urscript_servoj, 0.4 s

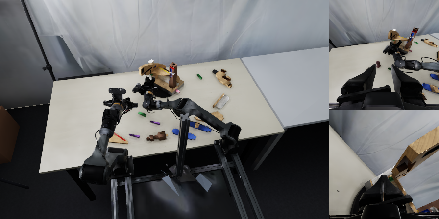R joints 51 161 -124 71 -63 -111, 536 75 108, 99 -10 5, -10 -50 86, 0. L joints -17 41 -33 3 28 -4, 245 226 263, 83 -22 -51, -27 -96 -2, 37. Camera -560 166 1146, 62 -12 -78, -18 -98 0
servoj([0.8900, 2.8144, -2.1596, 1.2325, -1.1033, -1.9299]) # right
rq_move(255) # right
servoj([-0.3032, 0.7237, -0.5801, 0.0591, 0.4821, -0.0737]) # left
rq_move(158) # left

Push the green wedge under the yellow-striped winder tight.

servoj([0.8566, 2.7917, -2.1188, 1.1861, -1.0725, -1.8899]) # right
servoj([-0.3090, 0.7269, -0.5770, 0.0727, 0.4914, -0.0898]) # left
rq_move(159) # left
